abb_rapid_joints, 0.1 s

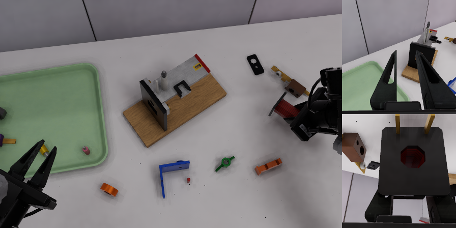R joints 4 102 -63 21 14 144, 361 -265 66, 38 30 -87, -68 73 -4, 32. L joints -2 65 -27 -40 -33 -1, 283 229 257, 82 -58 0, -58 -82 0, 22. Camera 71 47 912, 36 -5 -93, -14 -99 0
T_ROB_R: MoveAbsJ [3.9,101.5,-63.2,21.5,14.3,143.6], vmax, fine, tool0;
T_ROB_R: g_MoveTo 32.0;
T_ROB_L: MoveAbsJ [-1.6,65.1,-27.3,-40.3,-32.6,-0.8], vmax, fine, tool0;
T_ROB_L: g_MoveTo 22.0;

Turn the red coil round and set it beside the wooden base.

T_ROB_R: MoveAbsJ [3.9,101.2,-63.5,20.8,16.0,134.4], vmax, fine, tool0;
T_ROB_R: g_MoveTo 0.0;
T_ROB_L: g_MoveTo 22.4;
